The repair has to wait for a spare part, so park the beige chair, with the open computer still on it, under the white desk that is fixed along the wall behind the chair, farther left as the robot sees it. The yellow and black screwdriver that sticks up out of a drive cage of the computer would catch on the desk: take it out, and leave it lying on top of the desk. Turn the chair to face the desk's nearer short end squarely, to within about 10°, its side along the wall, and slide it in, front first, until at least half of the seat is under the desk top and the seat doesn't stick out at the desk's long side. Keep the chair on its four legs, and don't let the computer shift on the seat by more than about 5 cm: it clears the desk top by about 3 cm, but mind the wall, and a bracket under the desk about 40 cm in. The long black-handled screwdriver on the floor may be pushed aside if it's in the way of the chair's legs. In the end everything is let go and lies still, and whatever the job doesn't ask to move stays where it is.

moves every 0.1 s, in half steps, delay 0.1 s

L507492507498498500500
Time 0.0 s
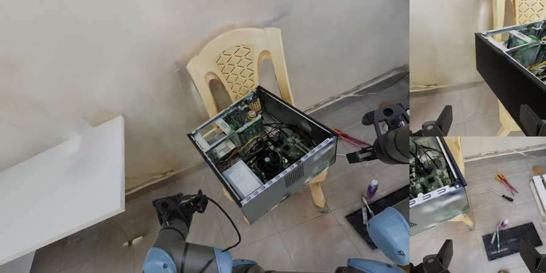C544 R566661354496587550600500508088 L424661348496553585600500505088

L515486516496498499500
L532470536491494497500
L542458550488492498500
L570436576481486497495
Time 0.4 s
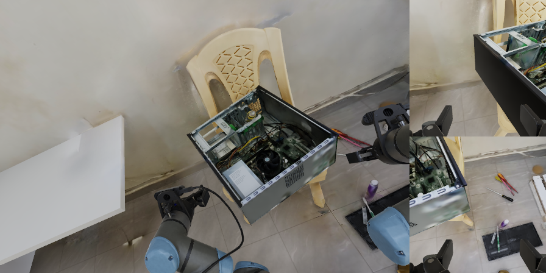C544 R566661354496587550600500508088 L427658352494556583600500507088

L583428593477482495495
L601438606477480493492
L603456604477478493500
L615482606477478493494
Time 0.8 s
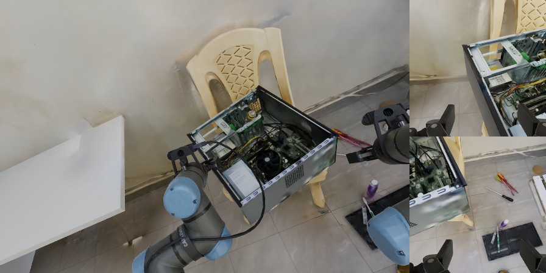C544 R566661354496587550600500508088 L442646369487567573598499518081

L620498609474474492500
L624512611474474492494
L622512609474474490500
L622514609476476491494
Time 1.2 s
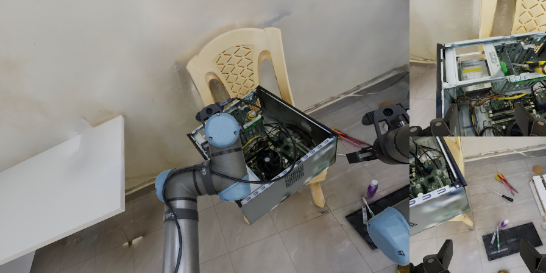C544 R566661354496587550600500508088 L464646388480579559594498534075

L622512609476474491500
L605514591481478493495
L586510576483482493500
L554508548489490496500
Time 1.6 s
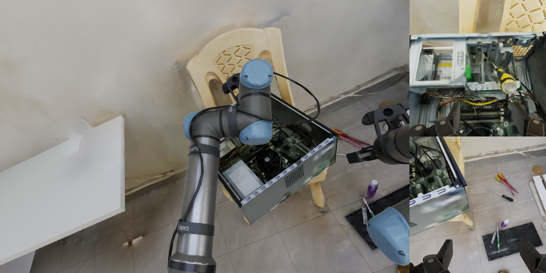C544 R566661354496587550600500508088 L485648407477587544588499548069

L540504534493492497500
L516504514
L507502507
hold
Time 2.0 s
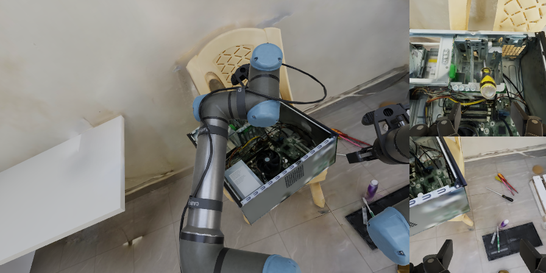C544 R566661354496587550600500508088 L491648412476589539585500552068

hold
L499506504498500498500
L499512506496500499500
L494524515489500496500
L493532521487500492500
L488546530482500489494
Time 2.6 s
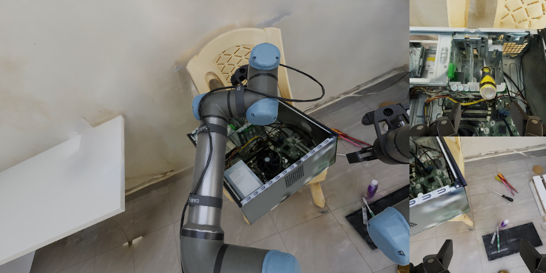C544 R566661354496587550600500508088 L491651414478591536585500552068

L489552534480500489494
L487550532480500489493
L488544530482500491500
L493530519489500494500
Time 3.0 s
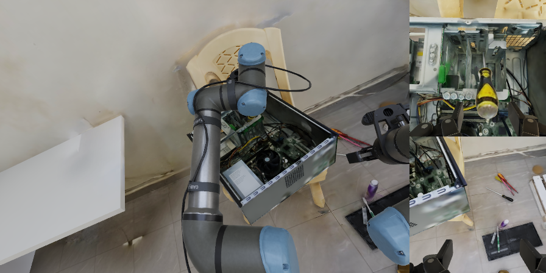C544 R566661354496587550600500508088 L488660419485596524586500552062

L496520513493500495500
L499508504497500496481
L498502502498500498481
L500500502500500500465
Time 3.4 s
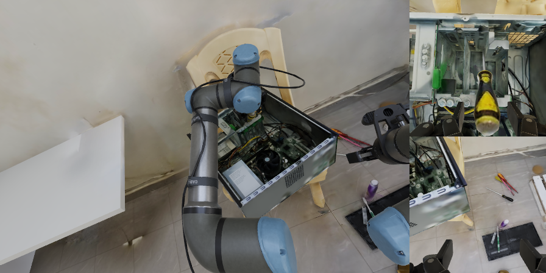C544 R566661354496587550600500508088 L488663421488597520586500552060

L500500500500500500481
L500500500500500500464
L500498498500500500471
L500498498500500500466
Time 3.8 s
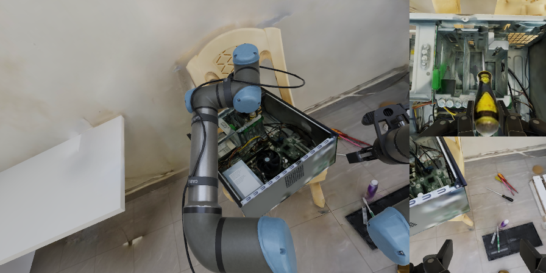C544 R566661354496587550600500508088 L488663422488597520586500552034

L500500500500500500466
L500498500500500500466
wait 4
L502496498
L503494495
L508482489
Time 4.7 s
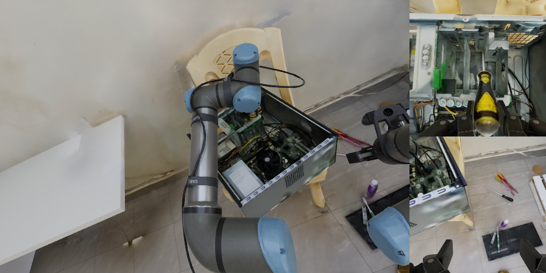C544 R566661354496587550600500508088 L488663421488597520586500552034

L511470482
L516456473504500501490
L518450469505500503490
L525444462509500505490
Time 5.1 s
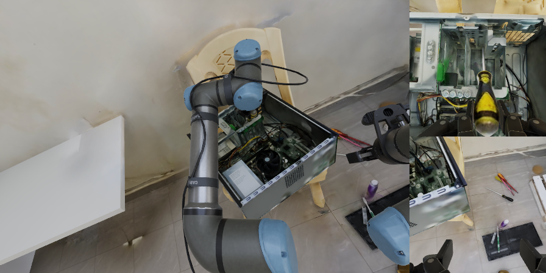C544 R566661354496587550600500508088 L489659419487597520586500552034

L526442458509500505490
L532438447513500508490
L535438440516500510490
L539438425520500513490
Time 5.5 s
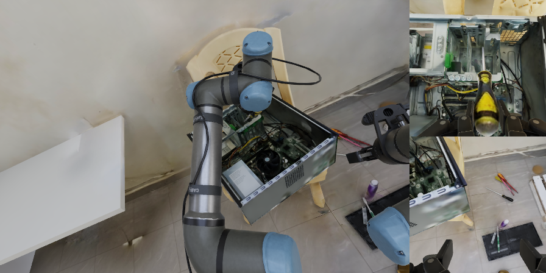C544 R566661354496587550600500508088 L494649412484595526586500552034

L538440417524498515490
L504450419525492516490
L471460428525488518490
L413476444521482519490
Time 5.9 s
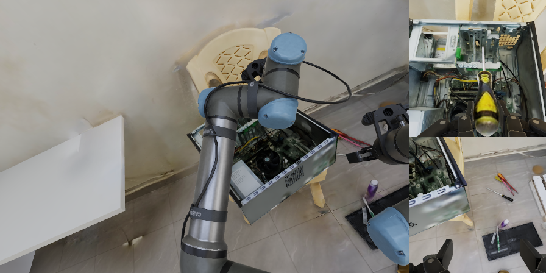C544 R566661354496587550600500508088 L498638396473588540584501554034

L382486455519478519490
L349492464519472517490
L341494467519472519490
L339494468517472520490
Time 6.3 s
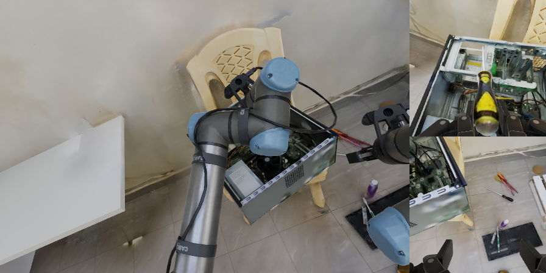C544 R566661354496587550600500508088 L480635389459580545577504564034

L342494469517472520490
L346494469517472518490
L346494469517474518490
L345494467517474518490
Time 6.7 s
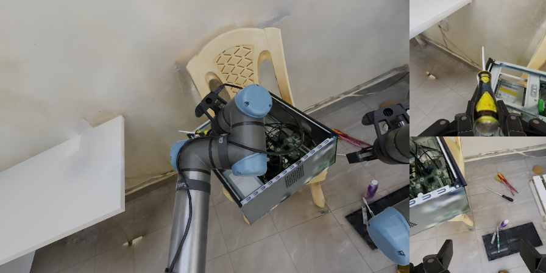C544 R566661354496587550600500508088 L448634383440567544562504579034

L345494467517472518490
L360496471515474516490
L377496474512478514490
L418498480508486511490
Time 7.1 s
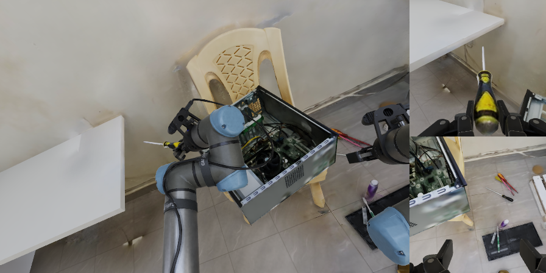C544 R566661354496587550600500508088 L421634378427556539548502588034

L447498486505492507490
L481498493
L491498497
hold
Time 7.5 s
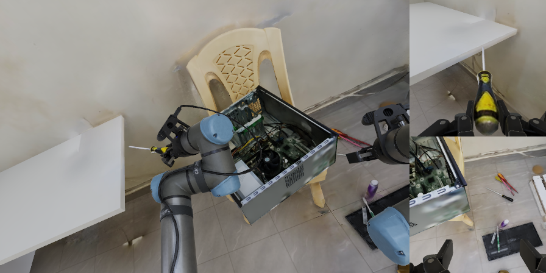C544 R566661354496587550600500508088 L412633376422552536543501590034

hold
L483500496
L469502495
L426506489
L399510487502500502490
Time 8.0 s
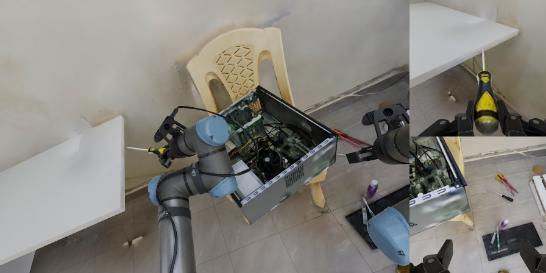C544 R566661354496587550600500508088 L408633375423552536543501590034

L358512481
L343514477502502502490
L328514475
L332514475502504502490
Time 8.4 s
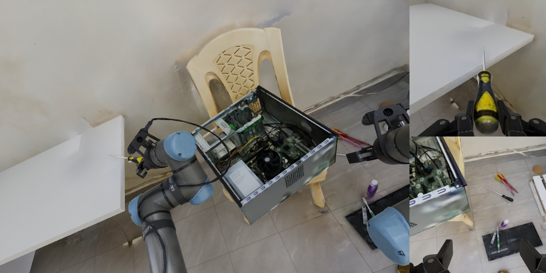C544 R566661354496587550600500508088 L383636372422551538544500590034

L335514476
L337516478500502502490
L354520482500502502490
L368518484
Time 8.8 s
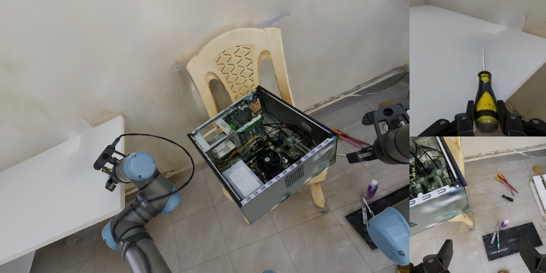C544 R566661354496587550600500508088 L353638368422550539545500589034

L403526488
L426532491500500502490
L455530495
L465530495
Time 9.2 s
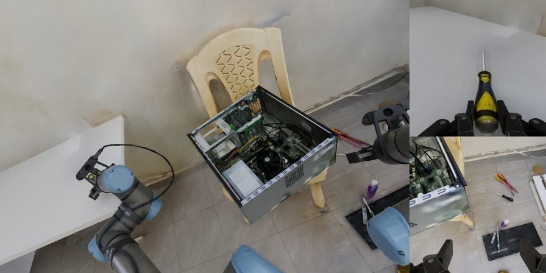C544 R566661354496587550600500508088 L335643366422548540546500589034

L480520499
L486514498
L494508499
L498506498
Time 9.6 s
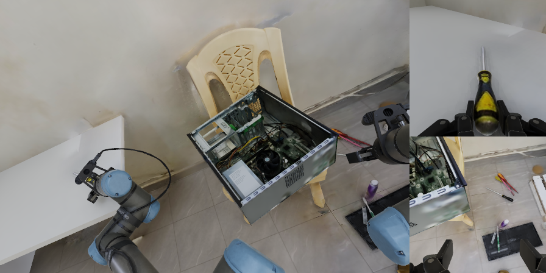C544 R566661354496587550600500508088 L331646366422548540546500589034

L500504500
hold
hold
L500502500500500500516
L500504500500500500516
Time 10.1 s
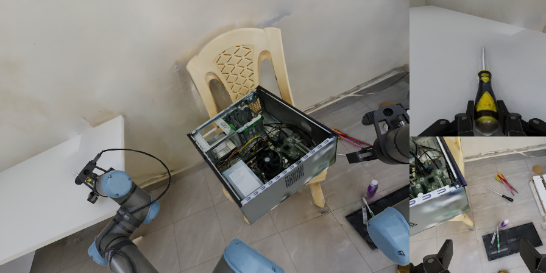C544 R566661354496587550600500508088 L331646366422548540546500589034

L500502500500500500531
L500502500500500500526
L506486497500500500519
L509472495500500500507
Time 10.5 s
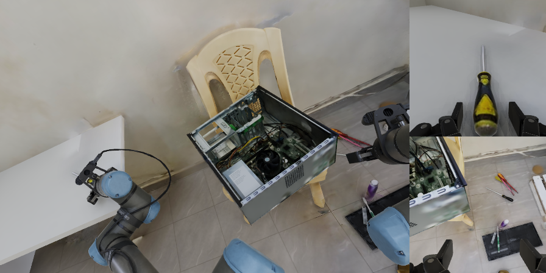C544 R566661354496587550600500508088 L331647366422548540546500589064

L523434488502500500518
L532408483502500502513
L532414485502500502517
L523442488500500502508
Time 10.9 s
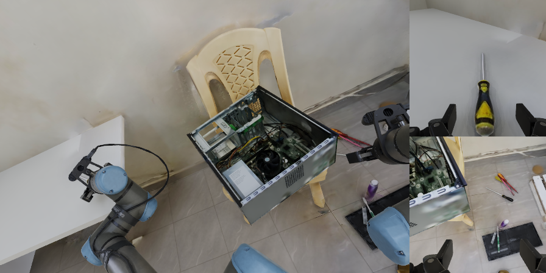C544 R566661354496587550600500508088 L334638364422548540546499589079

L510474497500500500505
L506484497
L502494500
hold
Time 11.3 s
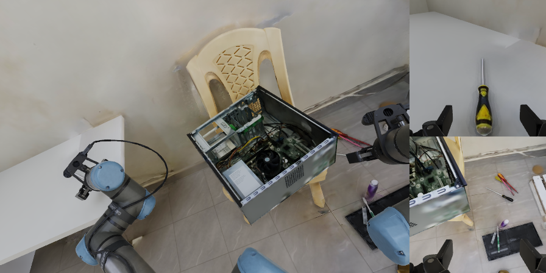C544 R566661354496587550600500508088 L337631362422548540546500589087

L502496500
L502496500
L502496500
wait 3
R503506506 L512498502500504500500
R504514512496502501500 L525498504502506500500
R511536531490502503500 L562498511502516498500
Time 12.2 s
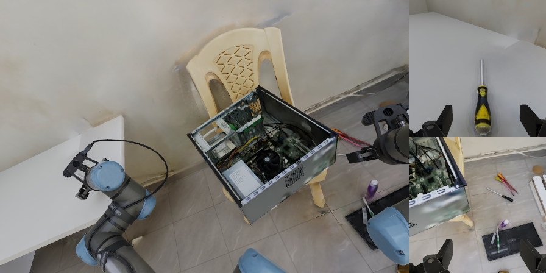C544 R566661355496587550600500508088 L338630363422548541547499589087

R517550544486504504500 L589498515504522497500
R538578565483506509500 L632496518504534497500
R552600575481508511500 L652496517506540497500
R572620578480508515500 L678500514505546495500
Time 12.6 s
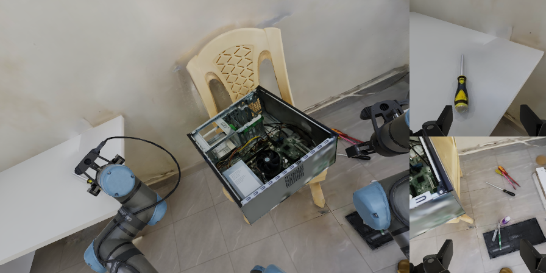C544 R569669361495590544600503506088 L352629365429547552557497582087

R580622573480508517500 L685502508508548497500
R587622568485506519500 L694506501508548497500
R587620568489504522500 L693508495510548499500
R566604587502496524500 L694514485510548497500
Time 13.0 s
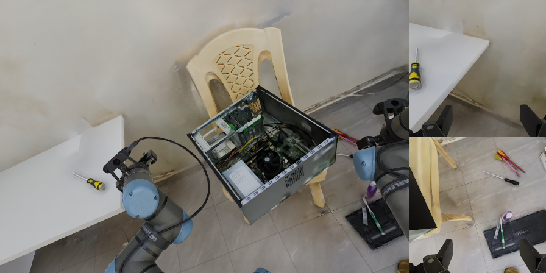C544 R585694377485593532599515500088 L391628367451545575581491558087

R545590609508488525500 L693518479510548499500
R504566649524472525500 L692520469510548499500
R480556673532462523500 L691522465510548499500
R455550683542456524500 L687528455510548499500
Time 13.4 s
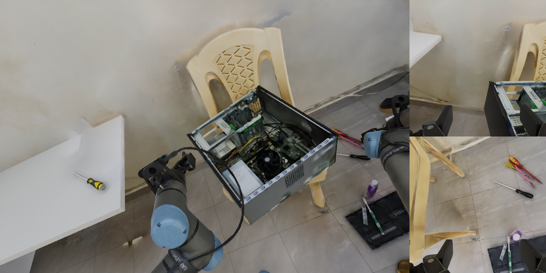C544 R592708394470589535595529508088 L422630363474541588593488534087

R450550676544456522500 L685530450510548500500
R449558657547454519500 L675532443512546500500
R449564645549454517500 L669532440512546500500
R450576621553456516500 L664536433514546498500
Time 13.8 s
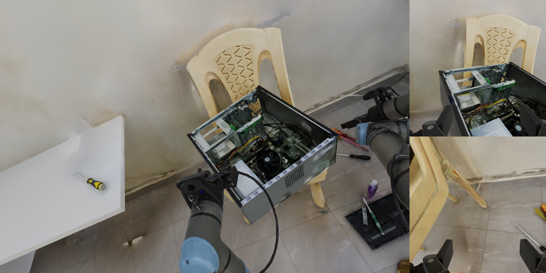C544 R581719430444569547581533548088 L460636353505533594599486500087

R451582604553456518500 L663540425514546498500
R453592576555458516500 L657542418514546498500
R456598559557458516500 L651544414514546500500
R464590532550466511500 L641546418509550491500
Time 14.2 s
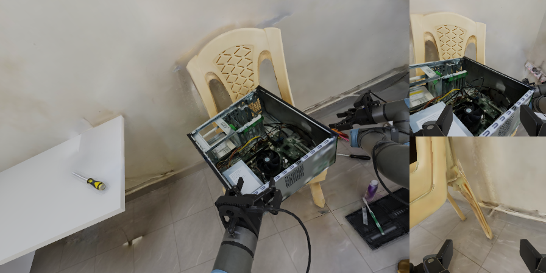C544 R572733448425545548561519577088 L490643339533524591594486469087

R472578516540472510500 L636548421504554483500
R482552503525484506500 L627542428489560465500
R488538500517490506500 L619538429477566455500
R496516499508496501500 L602520438458570440500
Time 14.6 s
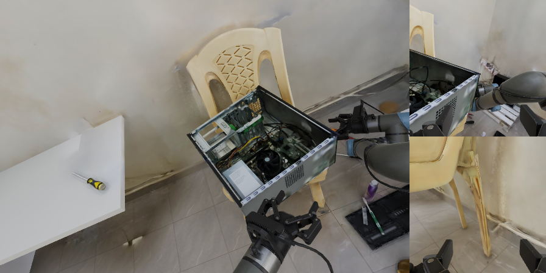C544 R567746451415529544547502588088 L514650324566517573575474439087

R500508500 L592512440447572431500
R500502500 L571496449436568427500
L560492453434564427500
L542484469430556428500
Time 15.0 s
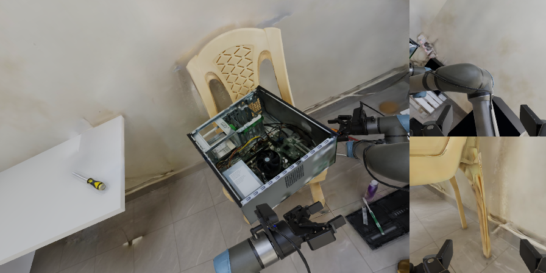C544 R567748451414528544545500589088 L531651313594499533523429433087

L531486479426554428500
L520496501421546431500
L514508514417542434500
L511532535414530438500
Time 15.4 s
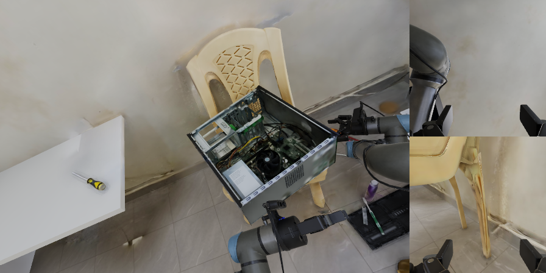C544 R567748451414528544545500589088 L536649310594469510474409468087

L509550547412526442500
L511586559410518453500
L514608563407514457500
L519646556406506470500
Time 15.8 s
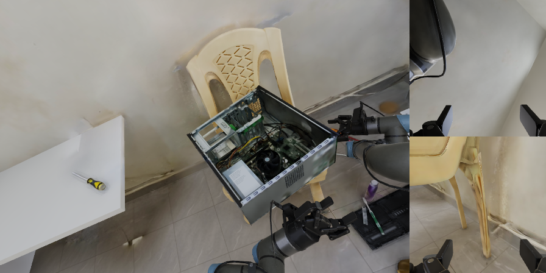C544 R567748451414528544545500589088 L538659319578443523438427529087

L519666548409500475500
L517704530409494487500
L512724514408490496500
L501736506414484505500
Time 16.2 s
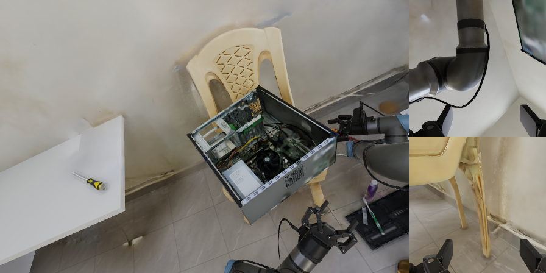C544 R567748451414528544545500589088 L541690327570455555429465561087

L493732505423480510500
L484698543439468509500
L484666579451460507500
L491616641469446499500
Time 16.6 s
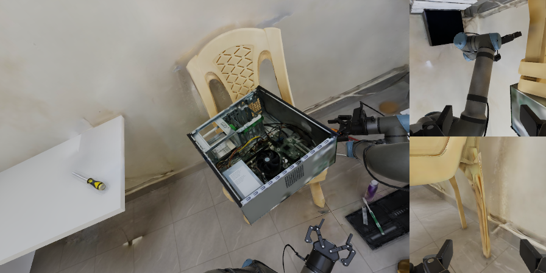C544 R567748451414528544545500589088 L540730332560489579420491560087

L495594671481440495500
L499576682490434489500
L495580669492432489500
L496586634496434488500
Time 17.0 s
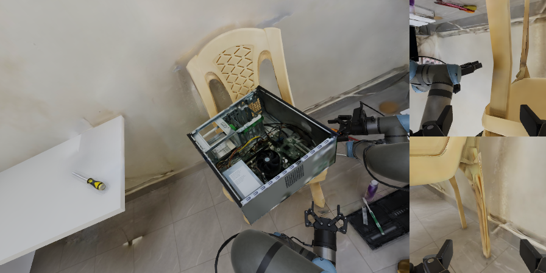C544 R567748451414528544545500589088 L539745358531498595405499531087

L494590606497436490500
L496586565497446492500
L494576543497454492500
L495556519499470494500
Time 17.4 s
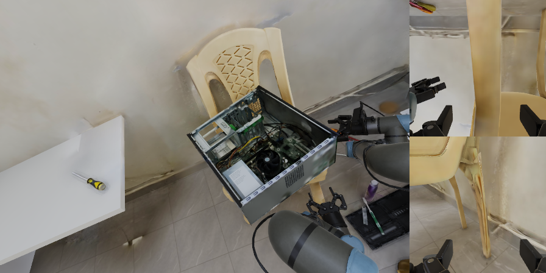C544 R567748451414528544545500589088 L538761380487499599401507487087

L495540509499480496500
L498520500500492500500
L500510500
L498504500
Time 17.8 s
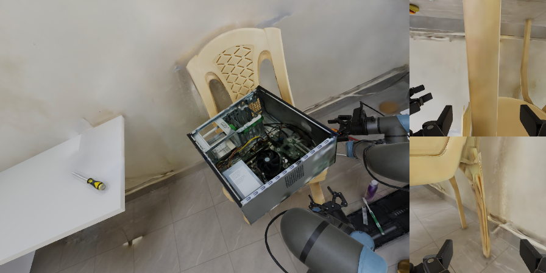C544 R567748451414528544545500589088 L538767382475499597403510476087

L498506498
L498506498
L498504498
L498504498
L498504498
L498504498
L498504498
L498504500
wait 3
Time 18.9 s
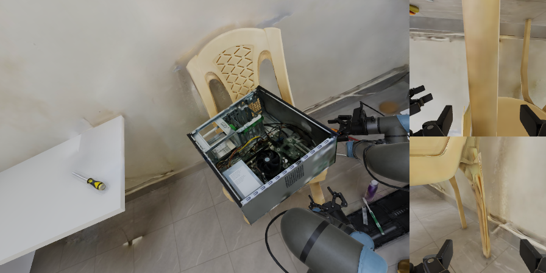C544 R567748451414528544545500589088 L538767382476499597403509476087

hold
L496500511
L493500519
L486500543498500498500
L480500558
L478500558500500498492
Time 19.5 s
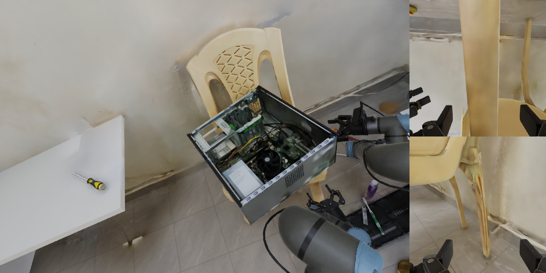C544 R567748451414528544545500589088 L536768387476500597403509476087

L479502546500500500492
L486502528500500500489
L491502520
L495500505
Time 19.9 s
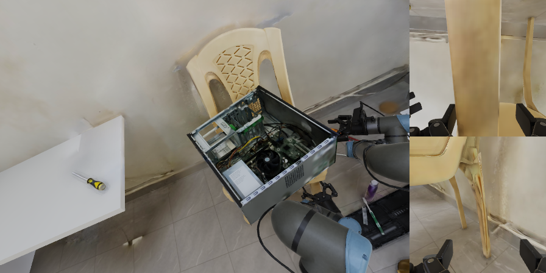C544 R567748451414528544545500589088 L533768395476501597403509476078

L496500499
L495498495
L495496497
L495494495
